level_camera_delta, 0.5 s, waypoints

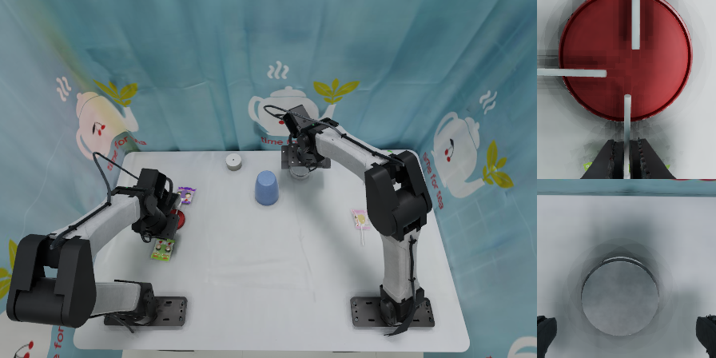R 99 805 522, -1 95 32, 100 1 0, 80. L -298 847 313, 0 100 7, 98 1 -20, 3. Camera 874, -1 87 50, 100 1 0

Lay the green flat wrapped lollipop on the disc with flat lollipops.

R498507508502501498501 L500499504502499499497
